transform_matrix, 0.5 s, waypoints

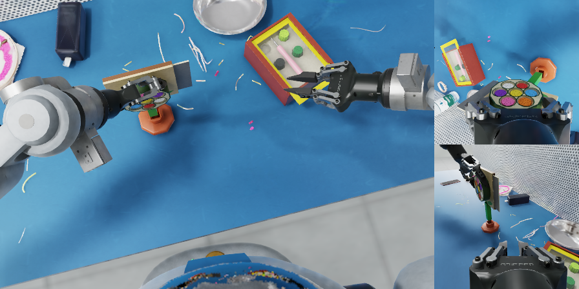R 412 -185 176, 35 81 -46, 92 -39 0, 21. L 427 89 181, 40 -42 -81, -13 85 -50, 90. Camera 80 2 1021, 27 -4 -96, -13 -99 0
right matrix: 0.183 0.919 0.350 0.412 0.426 -0.395 0.814 -0.185 0.886 0.001 -0.464 0.176; gripper: 0.021
left matrix: -0.906 -0.127 0.403 0.427 -0.306 0.855 -0.419 0.089 -0.291 -0.503 -0.814 0.181; gripper: 0.090

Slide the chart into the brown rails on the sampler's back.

right matrix: 0.190 0.917 0.352 0.412 0.434 -0.400 0.807 -0.189 0.881 0.000 -0.474 0.176; gripper: 0.022
left matrix: -0.907 -0.126 0.402 0.427 -0.304 0.856 -0.418 0.088 -0.292 -0.501 -0.815 0.177; gripper: 0.049
